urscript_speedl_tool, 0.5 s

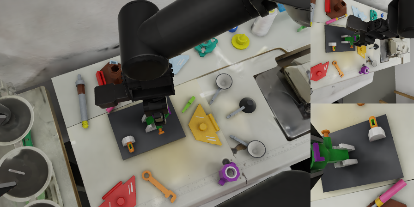R 11 705 235, 13 99 -4, -12 6 99, 46. L -231 463 86, 67 70 22, 31 0 -95, 107. Camera 799, 0 94 35, 100 0 0

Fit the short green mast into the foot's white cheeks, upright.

speedl(in_tool([0.016, -0.005, -0.007, -0.06, 0.00, 0.03]), a=5) # right
rq_move(255) # right
speedl(in_tool([0.000, 0.000, 0.000, 0.00, 0.00, 0.00]), a=5) # left
rq_move(0) # left
